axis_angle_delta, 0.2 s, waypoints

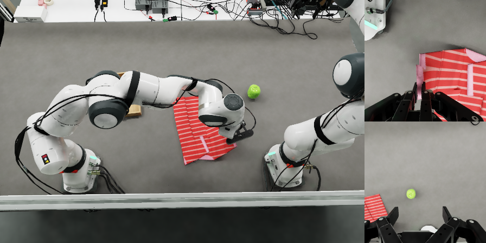R 520 -536 459, -10 0 -99, -10 -100 1, 88. L 108 -245 125, 1 -18 -98, -31 93 -18, 12. Camera -275 21 1187, 39 -2 -92, -2 -100 1

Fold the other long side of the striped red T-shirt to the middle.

left position: -0.8 8.0 4.0; rotation: -0.77 -0.55 -0.32 0.9; gripper: 0.0
